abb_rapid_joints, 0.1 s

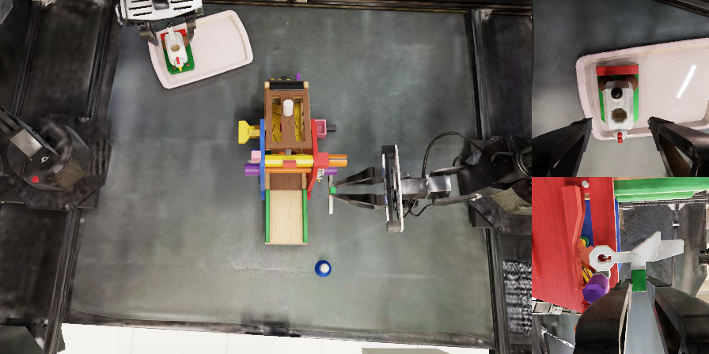R joints 16 -1 68 -166 52 -5, -56 -93 127, -6 97 -26, -100 -6 2, 10. L joints 52 6 23 1 60 -57, 268 252 80, 0 0 -100, 25 -97 0, 62. Camera -225 26 863, 25 2 -97, 5 -100 0
T_ROB_R: MoveAbsJ [15.9,-1.0,67.8,-165.6,52.0,-5.0], vmax, fine, tool0;
T_ROB_R: g_MoveTo 9.8;
T_ROB_L: MoveAbsJ [51.8,6.4,22.5,1.2,60.3,-56.5], vmax, fine, tool0;
T_ROB_L: g_MoveTo 61.9;

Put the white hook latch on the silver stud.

T_ROB_R: MoveAbsJ [14.6,0.0,66.8,-168.1,52.8,-3.4], vmax, fine, tool0;
T_ROB_R: g_MoveTo 0.0;
T_ROB_L: MoveAbsJ [53.4,7.8,23.5,1.2,58.0,-57.4], vmax, fine, tool0;
T_ROB_L: g_MoveTo 62.5;
